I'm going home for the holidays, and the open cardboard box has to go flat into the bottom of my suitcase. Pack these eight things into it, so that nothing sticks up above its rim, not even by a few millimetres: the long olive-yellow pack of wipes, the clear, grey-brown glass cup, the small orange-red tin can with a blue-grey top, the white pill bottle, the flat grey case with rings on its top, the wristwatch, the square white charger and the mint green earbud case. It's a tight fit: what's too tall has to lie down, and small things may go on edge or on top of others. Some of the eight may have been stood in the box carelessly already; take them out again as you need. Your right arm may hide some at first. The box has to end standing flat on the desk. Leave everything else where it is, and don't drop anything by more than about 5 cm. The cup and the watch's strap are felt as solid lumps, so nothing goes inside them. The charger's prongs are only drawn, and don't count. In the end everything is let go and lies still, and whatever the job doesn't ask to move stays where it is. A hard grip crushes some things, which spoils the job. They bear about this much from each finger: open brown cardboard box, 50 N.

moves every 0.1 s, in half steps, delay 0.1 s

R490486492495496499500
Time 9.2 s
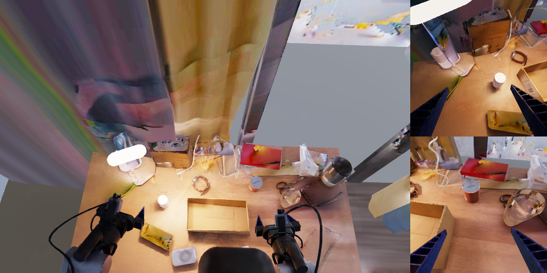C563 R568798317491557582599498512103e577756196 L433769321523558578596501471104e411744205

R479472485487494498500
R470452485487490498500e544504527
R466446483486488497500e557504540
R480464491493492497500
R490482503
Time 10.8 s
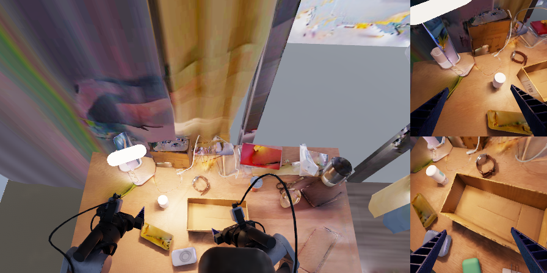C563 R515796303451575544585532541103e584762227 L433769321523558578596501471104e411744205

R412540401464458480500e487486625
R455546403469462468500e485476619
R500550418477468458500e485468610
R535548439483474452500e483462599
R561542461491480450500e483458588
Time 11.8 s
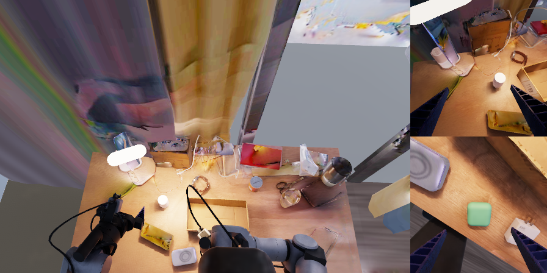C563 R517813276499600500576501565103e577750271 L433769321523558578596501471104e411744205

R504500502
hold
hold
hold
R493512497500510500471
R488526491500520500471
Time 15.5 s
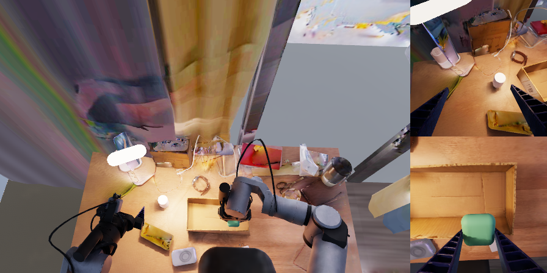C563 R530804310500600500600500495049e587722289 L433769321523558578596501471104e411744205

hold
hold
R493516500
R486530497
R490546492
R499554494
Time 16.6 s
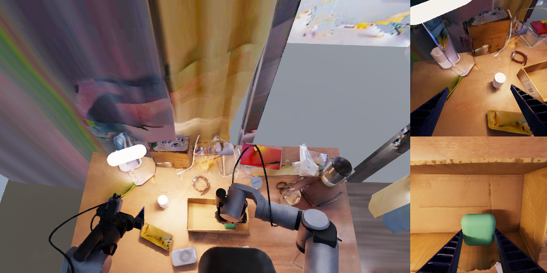C563 R528822311500600501600500495049e582729287 L433769321523558578596501471104e411744205

R500524493
R500512496498500501514
R500508496498498501507
R501506495498500501505
R500504493
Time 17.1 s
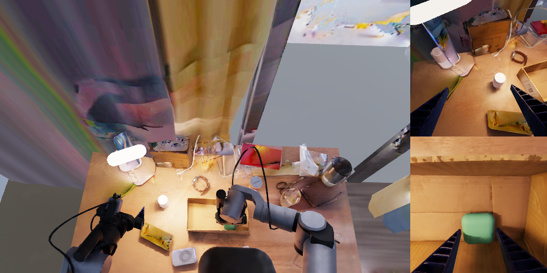C563 R528824311500600500600500496057e581731286 L433769321523558578596501471104e411744205

R516498492497500488500
R531492493498500473500
R528488500500500469500
R523490503500500469500
R520490502499500468500
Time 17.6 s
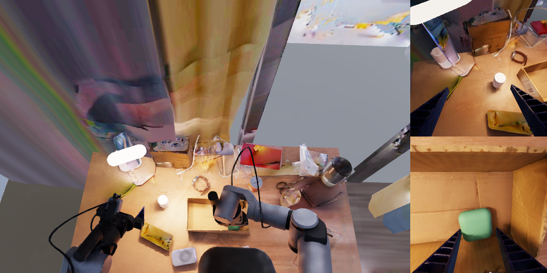C563 R533823309517598499598483495056e574730288 L433769321523558578596501471104e411744205

R518490503499498468500
R516490504500498469500
R515490505500500469500
R515496505500500481486
R516504504500500493486e492486507
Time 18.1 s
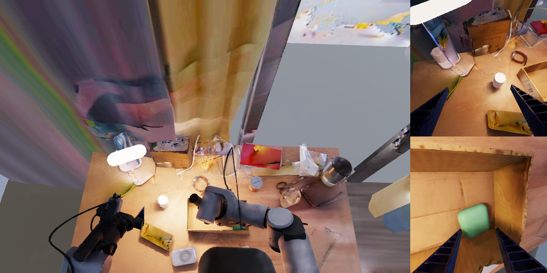C563 R537821309543590498590457497050e559729290 L433769321523558578596501471104e411744205

R502472503501500497492e503466517
R484434508
R465406507
R458394504
R497398495502490515500e560416529
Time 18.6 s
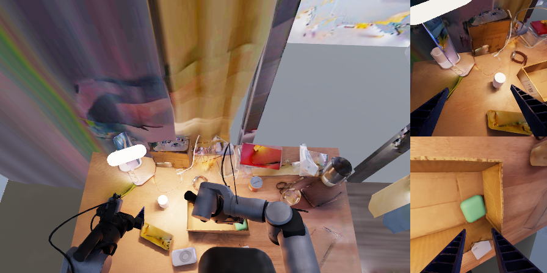C563 R533805309545589497589455496043e563719293 L433769321523558578596501471104e411744205

R541408482502482527500e628404526
R570412476499478526535
R557418470498476527535
R530452484500486516522
R505486492499496505500e519478496
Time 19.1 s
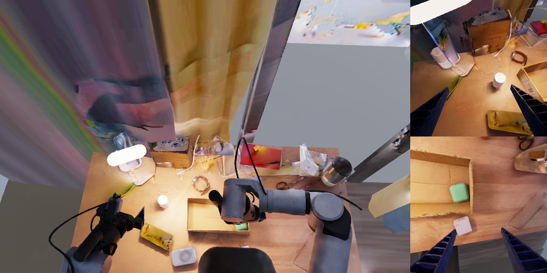C563 R545785305525597503596474509076e585703295 L433769321523558578596501471104e411744205

R495500496e498486501
hold
hold
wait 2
R505506497499498503500e511504495
R518520491496496512500e542516484
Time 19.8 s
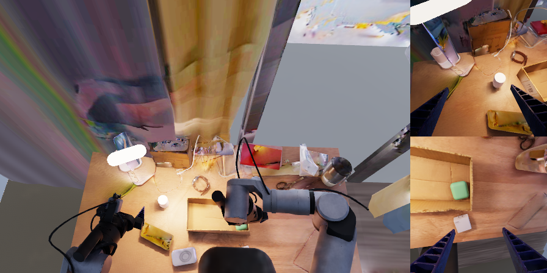C563 R545785305524597502597476510077e590702292 L433769321523558578596501471104e411744205

R535538481491492520500e576532463
R554546474491490524500e600540444
R568548466494488525500e609536425
R578544462496486521500e604526414
R577536461499486517500e588514414
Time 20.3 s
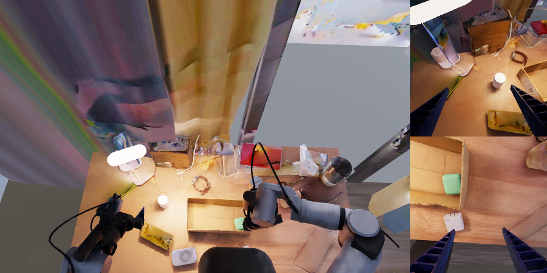C563 R560795300505600499597496522077e609707280 L433769321523558578596501471104e411744205

R565526465502490511500e566502427
R540516473500494504500e538500454
R512506486e513502483
R500502496
hold
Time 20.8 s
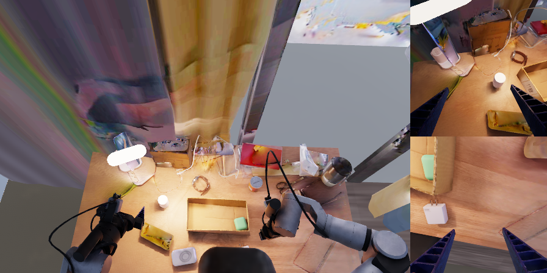C563 R569798295500600500596500527077e620708269 L433769321523558578596501471104e411744205

hold
hold
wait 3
L510510497497504502500e501502502
L534538486490514506500e503508510
L570570472483530510500e507516519
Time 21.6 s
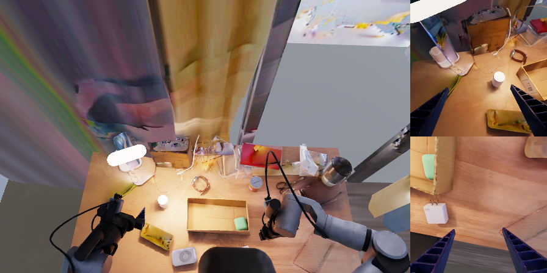C563 R569799295500600499596500527077e620708268 L436772320525561575594503467104e411745207

L598596453477544516500e509522527
L616608432472556519500e514526534
L628608413471566522500e515528540
L624600399472572524500e516528542
L614588387474574523500e517526539
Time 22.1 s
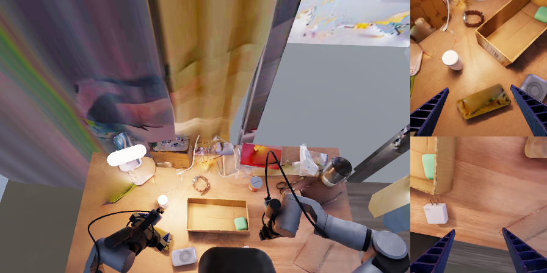C563 R569799295500600499596500527077e620708268 L464799301541582540563506423104e414750214

L593572390479570520500e516522535
L569556402484564517500e515518528
L547538423489550513500e512512523
L527522451494530509500e507508515
L511508479497512502500e503504505
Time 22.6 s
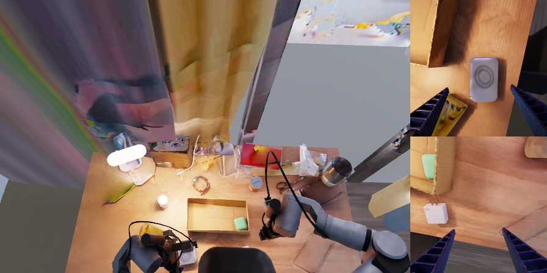C563 R569799295500600499596500527077e620708268 L480812279540591508519501402104e417755221

L502502496
hold
hold
hold
L502512503500500500483
L505524504500502500483
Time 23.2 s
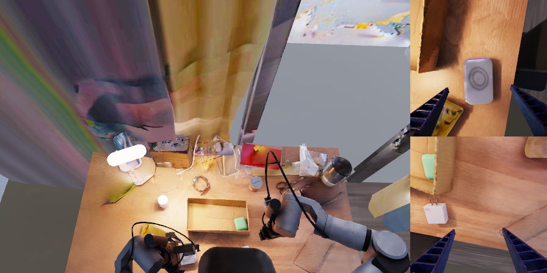C563 R569799295500600499596500527077e620708268 L480813279540591507518500402096e417755221

L505520504500502500490
L503520501
L503524501
L501528497
L501528497
